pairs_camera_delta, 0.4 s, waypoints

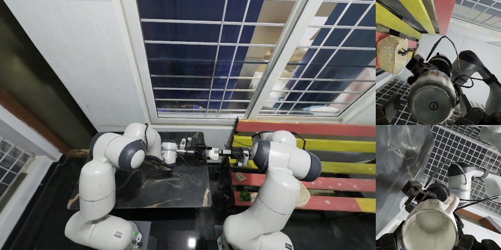R 177 187 1022, -100 -4 -1, 2 -30 -95, 70. L 157 193 1021, 100 5 1, 5 -84 -54, 87. Camera 1081, 3 -64 -77

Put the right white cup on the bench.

R: position x=+110 y=+52 z=+56 rotation rx=+6.5 ry=+10.4 rz=-17.0 grip=-40 | L: position x=-154 y=-10 z=-24 rotation rx=+2.0 ry=-8.3 rz=+9.6 grip=+1
